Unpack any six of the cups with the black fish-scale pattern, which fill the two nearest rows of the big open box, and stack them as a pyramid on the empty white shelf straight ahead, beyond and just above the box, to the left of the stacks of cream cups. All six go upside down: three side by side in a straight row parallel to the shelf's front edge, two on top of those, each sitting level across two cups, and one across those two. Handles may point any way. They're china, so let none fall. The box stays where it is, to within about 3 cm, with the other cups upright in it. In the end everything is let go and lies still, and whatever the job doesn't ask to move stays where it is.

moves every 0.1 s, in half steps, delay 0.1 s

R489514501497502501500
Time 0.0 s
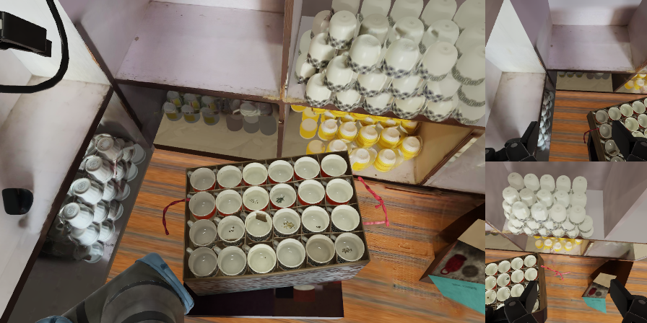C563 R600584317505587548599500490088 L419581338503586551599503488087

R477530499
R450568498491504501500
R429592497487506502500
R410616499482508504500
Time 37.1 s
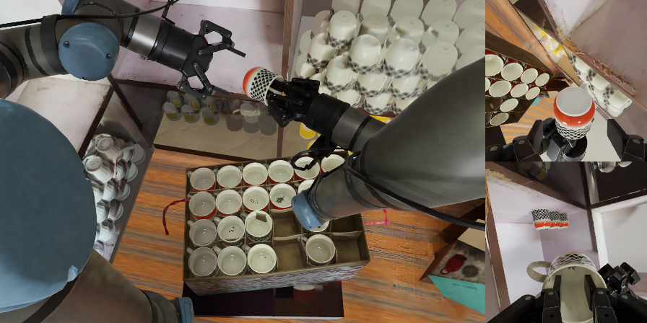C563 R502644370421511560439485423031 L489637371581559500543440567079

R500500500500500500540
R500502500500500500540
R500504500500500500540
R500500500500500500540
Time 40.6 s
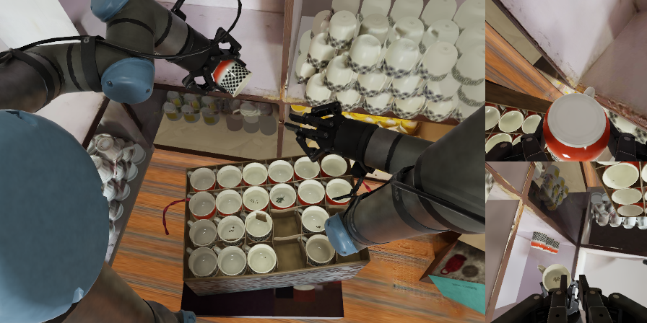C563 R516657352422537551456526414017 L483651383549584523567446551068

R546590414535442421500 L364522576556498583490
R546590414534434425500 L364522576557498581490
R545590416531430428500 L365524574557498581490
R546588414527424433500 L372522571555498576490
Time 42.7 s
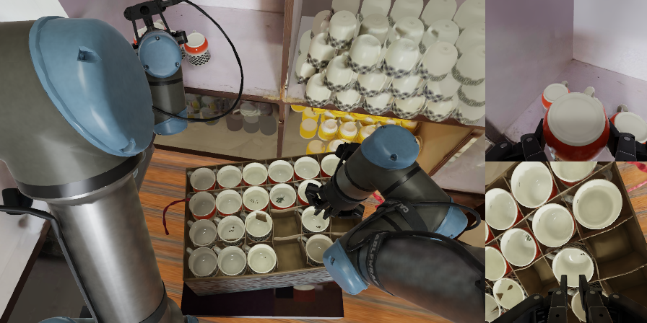C563 R534697315484599498592514462017 L432657425473558577594500533068

R493580496494500479500 L465520598
R495586496497500490500 L473528573
R499572496 L487534533
R499552496 L494530517
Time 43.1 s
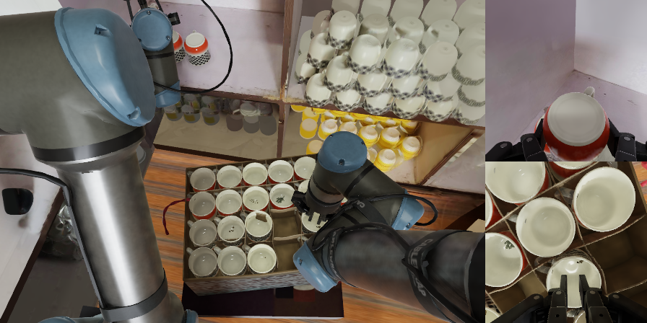C563 R532709315498600494593499462017 L426660441472558577594500533068

R499522497500500500540 L500524500
R501508498500500500540 L500520500
R500498500500500500540 L500510500
R500498500500500500540 L500510500
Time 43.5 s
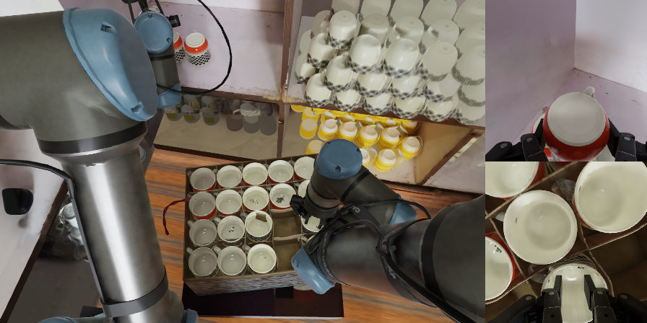C563 R532714314498600494593499462031 L426663443473558577594500533068

R500498500500500500540 L500506500
R500498500500500500540 L500506500
R500498500500500500540 L501506498
R500500500500500500540 L501506498
R500500500500500500540 L501506498
R500500500500500500540 L501506498
R500500500500500500540 L501504498
R500500500500500500540 L501504498
R502478501500500500540 L501502498500500500514
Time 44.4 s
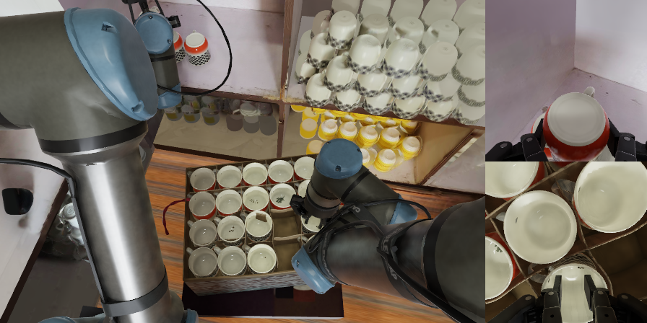C563 R532714314498600494593499462031 L426663443472557577594500533068

R501456503500500500540 L501500498500500500511
R500410506502500501540 L501498496500500500511
R499382508502500501540 L503496492500500500509
R494382519506512506540 L512476466
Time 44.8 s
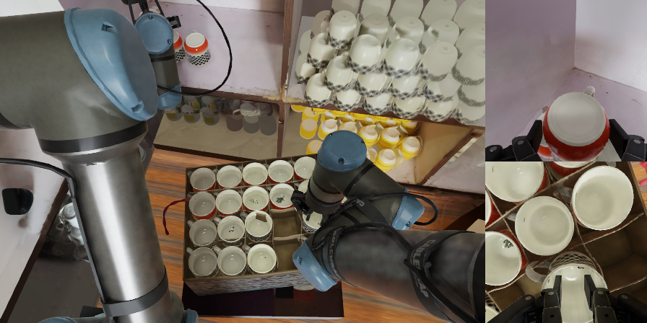C563 R532704315499600494593499462031 L426664442472558577594500533079

R488406530510524514540 L522456442
R471426554519554532540 L537440417497500495500
R458426574524572546540 L545440412493500489500
R450428586521588562540 L569450403476500466500
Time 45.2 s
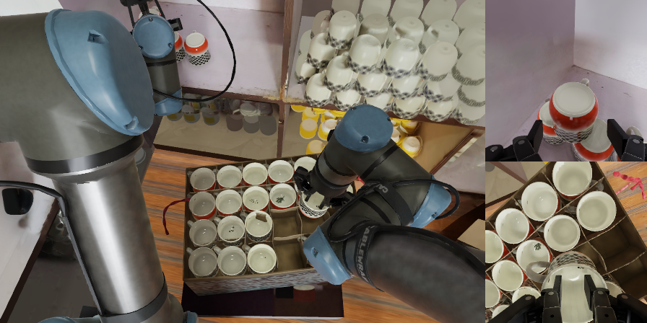C563 R529687321486599504582514444031 L430657432473559576594499533079

R449426588517588569540 L588460401465502448500
R448424590507586578540 L606464394452502429500
R448424590502582581540 L609466391451502426500
R450424591493574589540 L612464388448502423500
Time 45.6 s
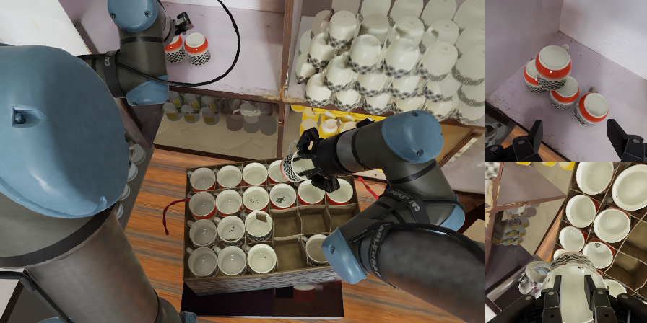C563 R519673338454583530528546415031 L446651414498580560591477535079

R448422590488568591540 L613462392447502425500
R450422591484558598540 L613460392448502423500
R449422588481552599540 L613460392447502425500
R451426587476540602540 L613460391448502423500
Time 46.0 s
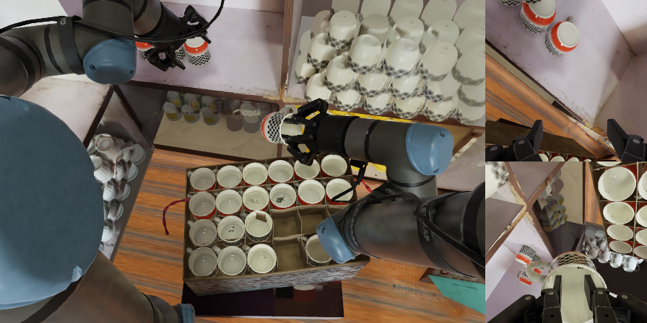C563 R510658354430551550465536414031 L467645393540587530573450547079

R453428583474532601540 L611460392447504425500
R465448564480520578540 L594464409456502436500
R475464542485512556540 L576472425465502448500
R489484520494504525540 L542484457481500470500
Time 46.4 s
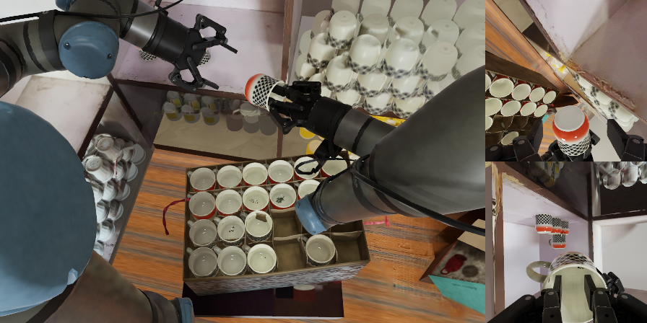C563 R503646368421515560439496421031 L485639375575566505549440563079

R495494509496500511540 L520492479491500484500
R500502500500500500540 L503500497
R500502500500500500540
R500500500500500500540
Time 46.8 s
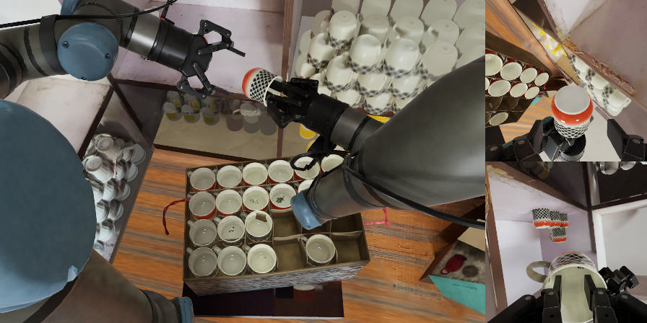C563 R502645370421510560439490422031 L489637371581559501543440567079

R500502500498500499540
R500502500500500500540
R500498500500500500540
R500498500502500501540
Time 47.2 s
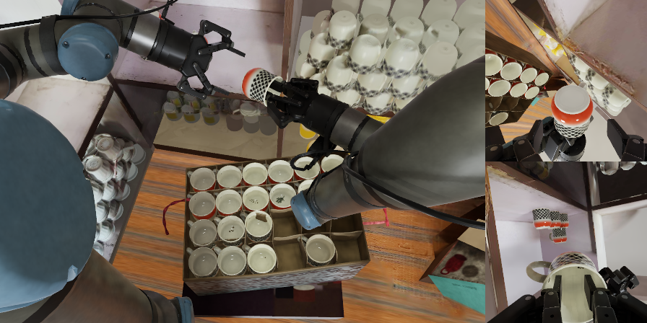C563 R502645370421511560439490422031 L489637371581559501543440567079

R500502500500500500540
R500498500500500500540 L518512498
R500500500500500500540 L537526498
R500500500500500500540 L563544496
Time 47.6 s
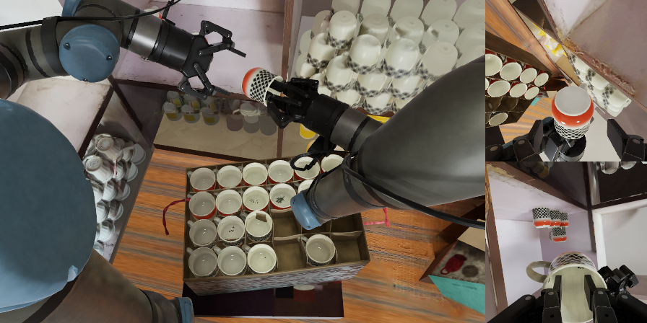C563 R502645370421511560439490422031 L491638371581559501543440567079

R500498500500500500540 L573554497
R500502500498500499540 L563546496
R500502500500500500540 L543532498
R500498500500500500540 L517512499499502502460
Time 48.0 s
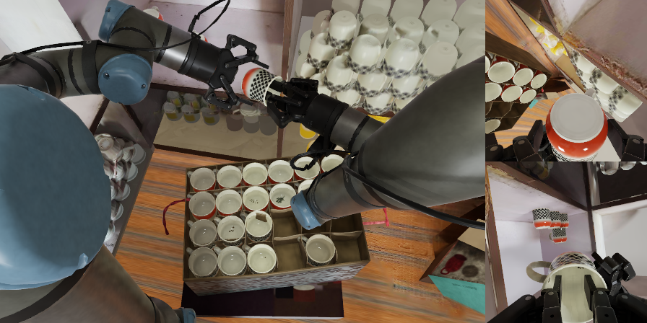C563 R501645370421511560439489422031 L502647371581559501543440567079

R500498500500500500540 L506504500499502502460
R500502500500500500540 L498498499499500502460
R500498500502500501540 L498500499500500500460
R503498499502500501486 L498500499500500500460
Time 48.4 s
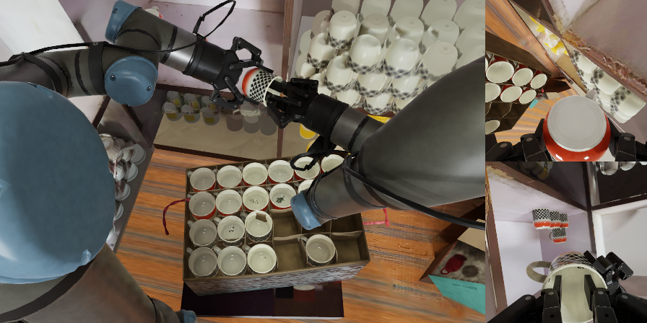C563 R501645370421511560439489422031 L504647371581559500544440567068

R503498499500500500486 L498500499500500500460
R516498491500500500486
R528496480
R543492468
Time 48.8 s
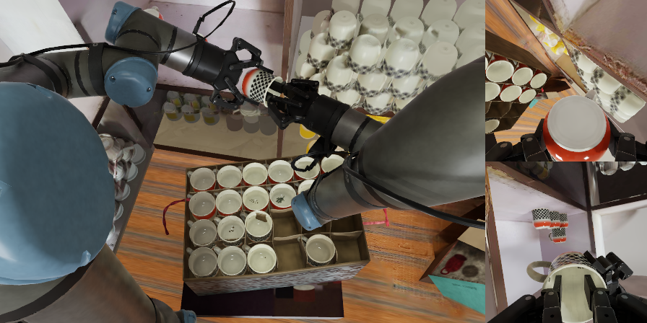C563 R502645369421511560439490421031 L504647371581559500543440568068

R544492464500500500495
R532494475
R500500500
R500500500
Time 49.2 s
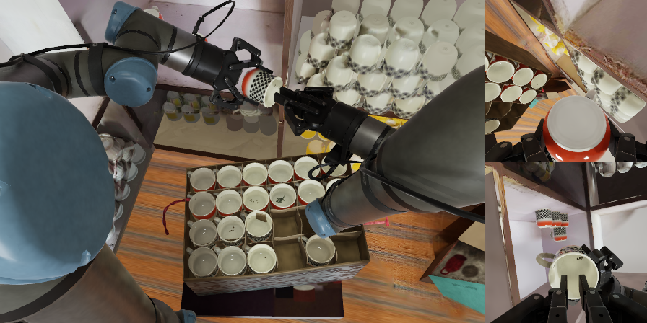C563 R509644364421510560439490422017 L503648371581559500543440568068

hold
R511502491
hold
hold
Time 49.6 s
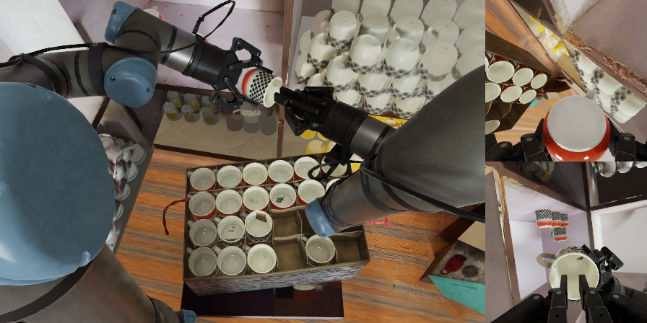C563 R509644364421511560439490422017 L503648371581559500543440568068

R505510485504496489500 L490504509505498510490
R510522470510494478500 L480508521511496523490
R526550435521484450500 L457516547525490551490
R537568411528476429500 L440520564535488571490
R546584389535462415500 L426522582544484587490
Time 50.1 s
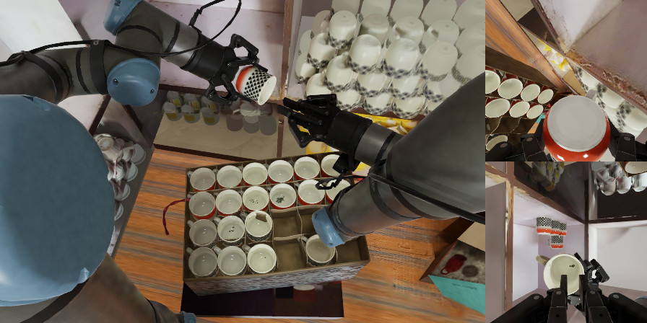C563 R511647359421517558441502419017 L500649374572569506550442565068

R547586385535456415500 L423522584546484589490
R549590381537446417500 L420520585548484590490
R549588379534442419500 L419522584547484592490
R549588381532434424500 L419522584547484592490
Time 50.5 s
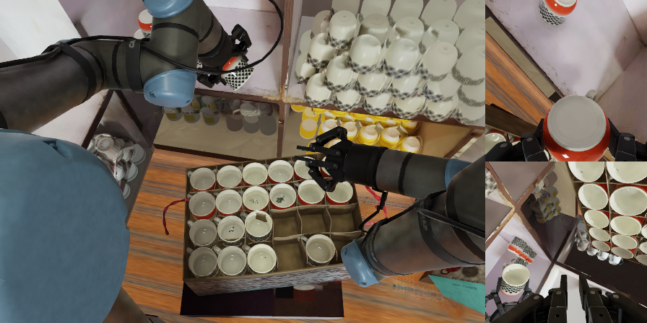C563 R520663338425548545477544413017 L485653389524591535572459557068

R549588381528430429500 L420522585547484592490
R549588381524424434500 L430520575541484584490
R549588379521420438500 L436518569538486576490
R547582387517420444500 L460512543523490550490
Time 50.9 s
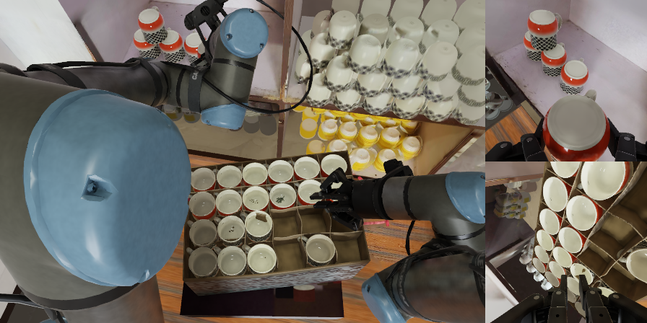C563 R530681314440577523544556430017 L469656406465571561581491558068

R544578395512422451500 L477510524513496530490
R531554428507446468500 L496504507504500508490
R519534456502466482500 L501506504
R508512484500488494500 L502504501
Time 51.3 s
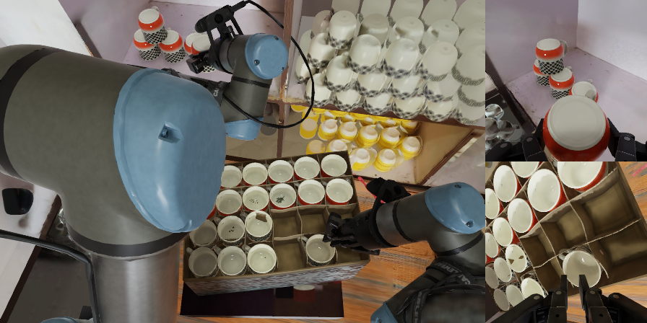C563 R537693298456590507582543461017 L465657410451557566580500560068

R503506492501494498500
hold
hold
hold
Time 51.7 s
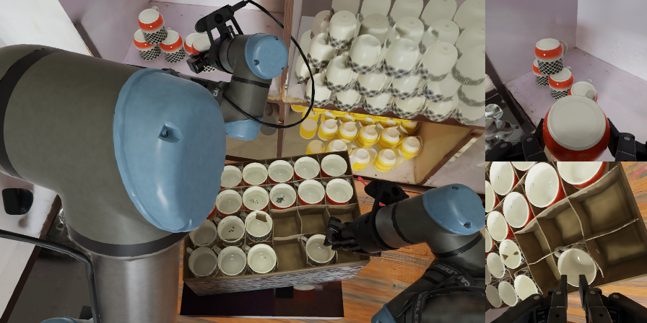C563 R537694296457590506584542465017 L465657410451557566580500559068

hold
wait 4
R496500499496500488500 L488500517
R494500500493500477500 L476500534
R484498503488500456500 L448498571
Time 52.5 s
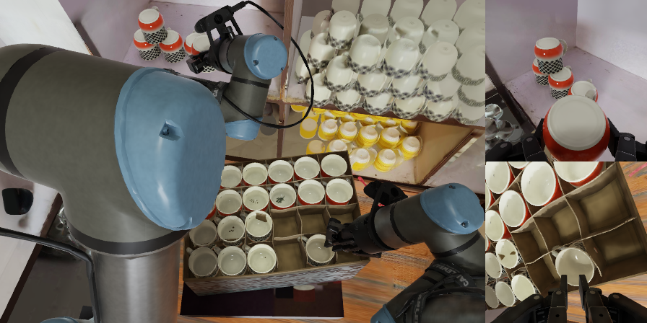C563 R537695296461592504585538464017 L464658412451558566580500559068

R479502506486500442500 L432498595499500502490
R476524502487500445500 L417500613
R483552501490500456500 L420502610
R491578495493500478500 L436510588499500502490
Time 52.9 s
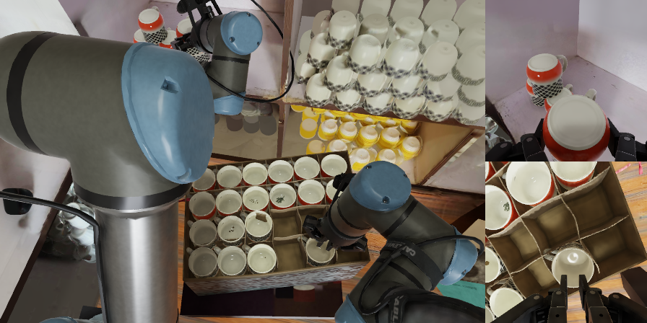C563 R534697296492600496592506462017 L452658428451558565580501559068

R494586498497500490500 L452518566
R499572497 L476524534
R499554497 L488522517
R498522499500500500540 L499516504
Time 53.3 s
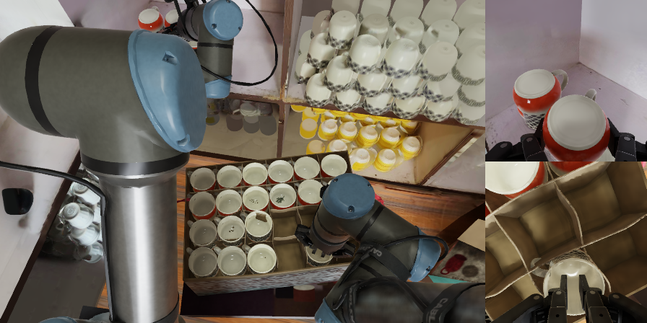C563 R533710295499600494592499462017 L444661439450557565580502559068

R500508500500500500540 L499510502
R500496500500500500540 L500506500
R497496501502500501540 L500506500
R497498501502500501540 L500506500
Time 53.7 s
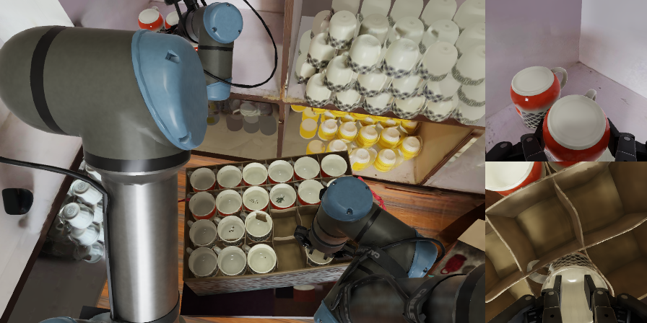C563 R533713295499600493592499462031 L444663439451557566580502559068

R497498501502500501540 L500506500
R499498502500500500540 L500506500
R499500502500500500540 L501506498
R499500502500500500540 L501506498
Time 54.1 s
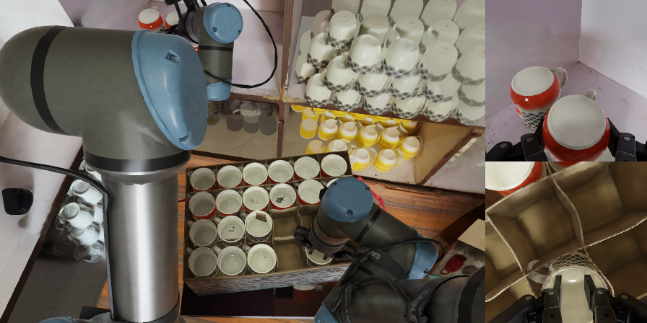C563 R533713295499600494592499462031 L444663439450557566580501559068

R498500499500500500540 L501506498
R501500498500500500540 L501506498
R500500500500500500540 L501506498
R500500500500500500540 L501506498
